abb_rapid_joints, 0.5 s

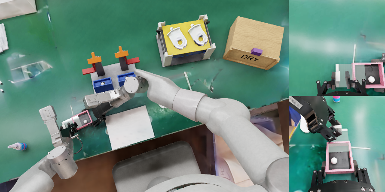R joints 45 0 -75 -40 25 -4 47, 398 194 15, -10 85 -52, 99 11 0, 56. L joints -54 67 102 -115 -103 -1 51, 382 287 37, 56 8 -82, 12 -99 -1, 22. Camera 173 37 1036, 22 -8 -97, -33 -94 0
T_ROB_R: MoveAbsJ [45.2,-0.4,-74.8,-40.2,24.9,-4.3,46.8], vmax, fine, tool0;
T_ROB_R: g_MoveTo 55.9;
T_ROB_L: MoveAbsJ [-54.5,67.3,102.1,-114.7,-102.8,-1.2,50.7], vmax, fine, tool0;
T_ROB_L: g_MoveTo 21.6;

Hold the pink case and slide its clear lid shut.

T_ROB_R: MoveAbsJ [45.1,-0.5,-74.7,-40.2,25.0,-4.4,46.9], vmax, fine, tool0;
T_ROB_R: g_MoveTo 15.1;
T_ROB_L: MoveAbsJ [-54.5,62.8,101.5,-114.9,-103.7,-2.2,54.7], vmax, fine, tool0;
T_ROB_L: g_MoveTo 21.8;
